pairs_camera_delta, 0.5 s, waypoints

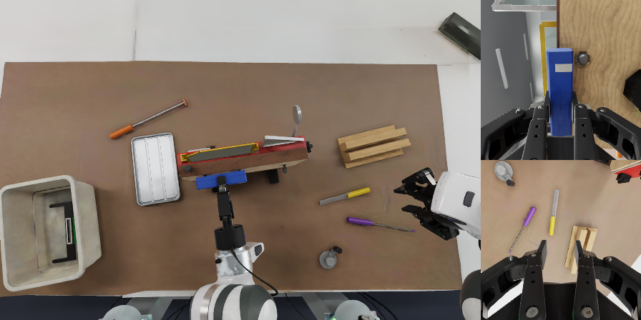R 359 86 554, -6 5 100, -40 -92 3, 39. L -48 54 642, -16 -98 12, -2 13 99, 27. Camera 885, 3 -13 -99

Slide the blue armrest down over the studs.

R: position x=+0 y=+0 z=+0 grip=+1 | L: position x=+1 y=-7 z=+4 rotation rx=+0.0 ry=-0.1 rz=+0.1 grip=-27
